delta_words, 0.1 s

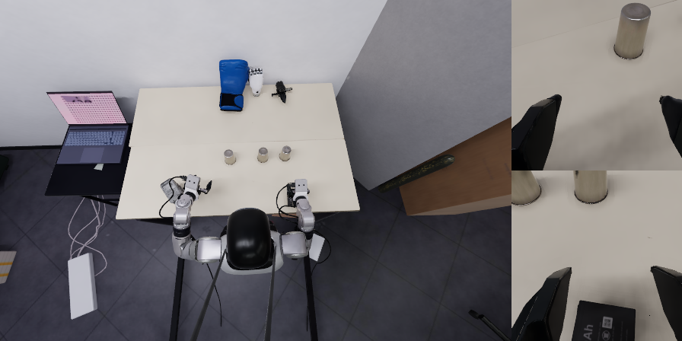R 185 920 277, -5 57 82, 100 0 6, 61. L -247 879 288, 25 51 82, 95 4 -32, 74. Camera 1006, 0 94 35, 100 0 0

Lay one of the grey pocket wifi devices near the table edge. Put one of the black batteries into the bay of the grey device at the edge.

R left 5 up 7 near 31 tipnear 1 cw 7 close 1 L left 28 up 10 near 4 tipnear 1 ccw 11 tipright 1 close 1
